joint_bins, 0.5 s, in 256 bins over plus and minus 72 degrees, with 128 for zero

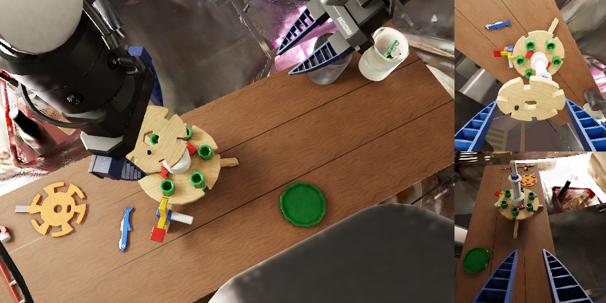R joints -54 -79 28 -77 50 -89 16, 404 -232 359, 4 76 -64, 100 -4 1, 36. L joints -118 49 -76 -77 126 94 -23, 360 17 405, -10 -20 -97, 80 -59 4, 96. Camera 131 19 878, 32 -16 -93, -45 -89 0

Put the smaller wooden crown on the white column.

128 128 128 128 128 128 128 91 130 124 125 133 129 120 105 138
